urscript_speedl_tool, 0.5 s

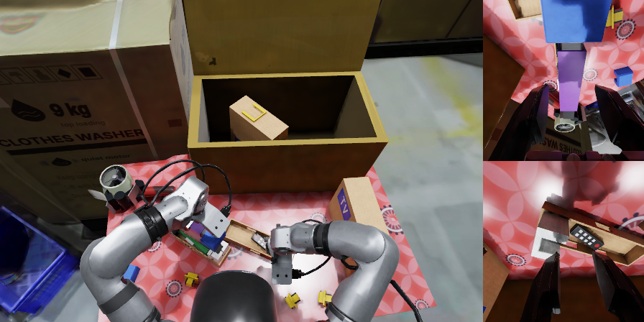R 94 798 243, 2 98 19, -100 1 2, 35. L -127 703 290, -15 98 9, -54 -1 -84, 49. Camera 899, 0 83 55, 100 0 0

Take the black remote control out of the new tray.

speedl(in_tool([-0.030, 0.024, 0.015, -0.11, 0.11, -0.67]), a=5) # right
rq_move(150) # right
speedl(in_tool([0.000, 0.000, 0.000, 0.00, 0.00, 0.00]), a=5) # left
rq_move(99) # left
